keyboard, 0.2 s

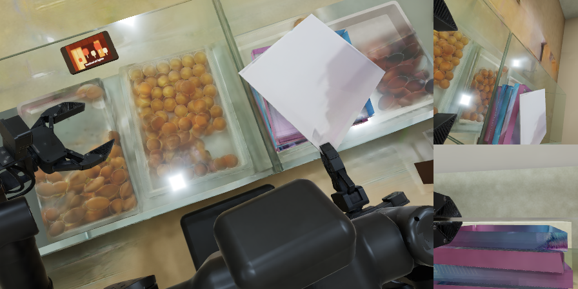R 279 783 122, -38 0 93, 0 100 0, 4. L -255 686 170, 64 53 56, 66 0 -75, 103. Camera 955, 0 99 17, 100 0 0

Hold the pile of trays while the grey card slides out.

R> f3 w1 x4
